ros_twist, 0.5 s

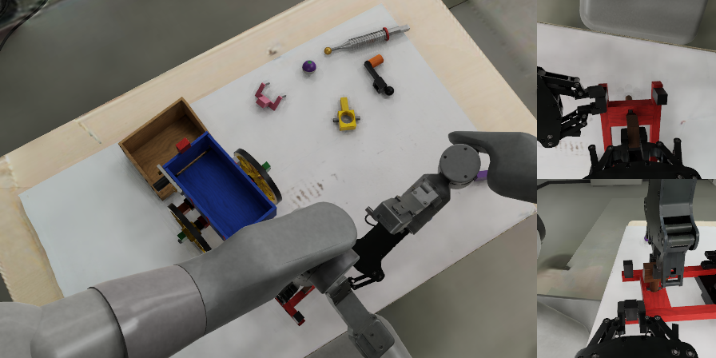R 255 -101 88, -18 94 -27, 98 19 -1, 14. L 283 -49 120, 0 0 -100, -21 98 0, 13. Camera 189 64 1038, 27 -16 -95, -51 -86 0

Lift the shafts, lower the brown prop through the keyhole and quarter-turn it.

right_twist: {linear: {x: 0.000, y: -0.001, z: -0.001}, angular: {x: 0.00, y: 0.00, z: 0.00}}
right_gripper: {position: 0.000}
left_twist: {linear: {x: 0.000, y: -0.001, z: -0.002}, angular: {x: -0.01, y: 0.00, z: -0.01}}
left_gripper: {position: 0.000}
